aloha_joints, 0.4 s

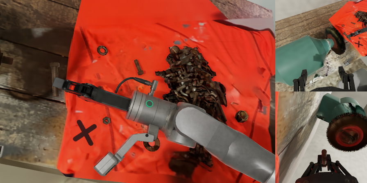R joints 61 27 -91 -85 -55 -12 -16, 416 164 84, 15 98 -16, -39 21 90, 11. L joints 72 45 -110 -123 -59 59 -64, 256 433 298, 75 -32 -58, -38 -92 2, 72. Camera 76 237 727, 48 -30 -83, 9 -92 38
[1.264, 0.793, -1.913, -2.144, -1.031, 1.035, -1.118, 1.00, 1.070, 0.477, -1.596, -1.479, -0.965, -0.213, -0.277, 0.15]

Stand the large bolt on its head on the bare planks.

[1.264, 0.793, -1.913, -2.144, -1.031, 1.035, -1.118, 1.00, 0.817, 0.419, -1.461, -1.584, -0.619, 0.098, -0.150, 0.05]
